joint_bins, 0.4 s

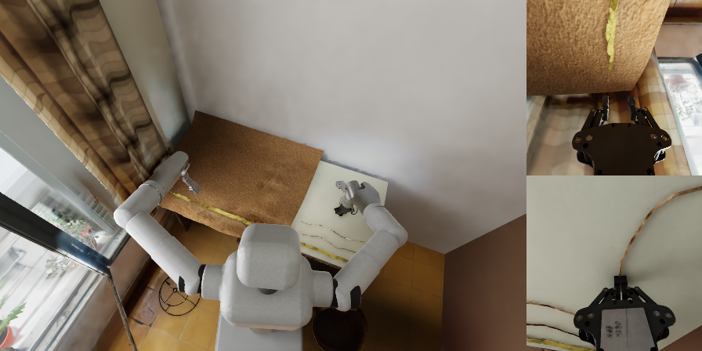R joints 81 42 -119 -57 102 57 2, 479 -366 -1, 1 -1 -100, 24 -97 1, 1. L joints -100 53 127 -70 6 4 -67, 485 507 128, 10 36 -93, -96 27 1, 29. Camera -165 21 1366, 52 3 -85, 9 -100 3

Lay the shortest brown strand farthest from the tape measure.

144 130 107 116 139 119 129 0 128 128 128 128 128 128 128 110
